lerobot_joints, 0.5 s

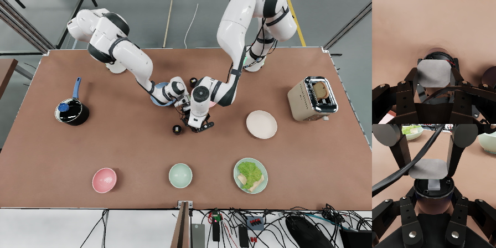R joints 32 58 27 -95 -145 129 142, 526 84 22, 84 40 -37, 43 -90 0, 59. L joints -66 42 29 -96 -22 131 -53, 522 89 79, 3 3 -100, 41 -91 -1, 49. Camera 822 24 940, -33 -1 -94, 0 100 -1
{"right_j1.pos": 31.5, "right_j2.pos": 57.6, "right_j3.pos": 26.6, "right_j4.pos": -94.8, "right_j5.pos": -144.6, "right_j6.pos": 128.6, "right_j7.pos": 141.6, "right_grip.pos": 68, "left_j1.pos": -66.4, "left_j2.pos": 41.7, "left_j3.pos": 28.7, "left_j4.pos": -95.7, "left_j5.pos": -21.6, "left_j6.pos": 131.5, "left_j7.pos": -53.2, "left_grip.pos": 55}

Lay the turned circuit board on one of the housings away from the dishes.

{"right_j1.pos": 32.9, "right_j2.pos": 57.1, "right_j3.pos": 25.0, "right_j4.pos": -94.6, "right_j5.pos": -143.9, "right_j6.pos": 129.1, "right_j7.pos": 142.4, "right_grip.pos": 51, "left_j1.pos": -64.2, "left_j2.pos": 43.8, "left_j3.pos": 26.9, "left_j4.pos": -93.3, "left_j5.pos": -24.0, "left_j6.pos": 130.9, "left_j7.pos": -52.5, "left_grip.pos": 43}
